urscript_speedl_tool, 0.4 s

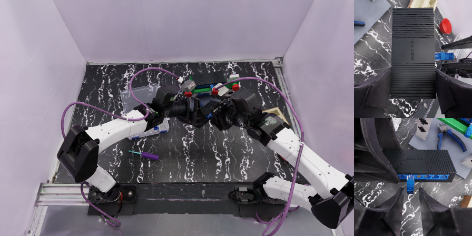R 130 716 426, -53 60 60, 74 -1 67, 26. L 72 747 448, 83 45 32, 55 -57 -61, 65. Camera 939, -2 86 51, 100 2 0

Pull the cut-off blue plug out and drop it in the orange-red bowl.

speedl(in_tool([0.000, 0.001, 0.019, 0.00, 0.00, 0.00]), a=5) # right
rq_move(182) # right
speedl(in_tool([0.000, 0.000, 0.000, 0.00, 0.00, 0.00]), a=5) # left
rq_move(108) # left
